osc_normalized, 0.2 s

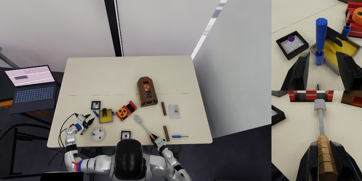R 166 -136 44, 75 58 -32, 61 -79 1, 17. L 287 287 102, 71 -56 -43, -61 -79 1, 37. Camera 29 -30 1069, 43 1 -90, 0 -100 0

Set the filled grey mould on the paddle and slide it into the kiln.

[0.001, 0.003, -0.001, 0.001, -0.006, 0.009, 1.00, 0.000, 0.000, 0.000, 0.000, 0.000, 0.000, 0.09]
